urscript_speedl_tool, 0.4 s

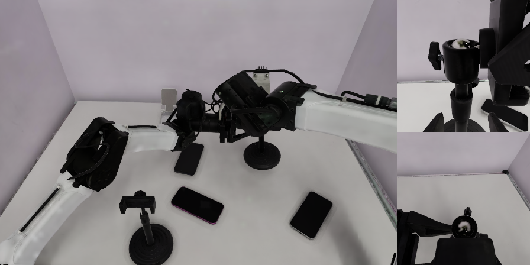R 162 414 545, 27 50 83, 96 -14 -23, 35. L 157 481 572, 99 -6 -15, -16 -4 -99, 45. Camera 676, 0 67 75, 100 -1 0

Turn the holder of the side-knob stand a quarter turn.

speedl(in_tool([0.004, 0.008, 0.007, -0.02, -0.01, 0.01]), a=5) # right
rq_move(219) # right
speedl(in_tool([0.002, 0.003, -0.036, 0.00, 0.01, 0.01]), a=5) # left
rq_move(131) # left
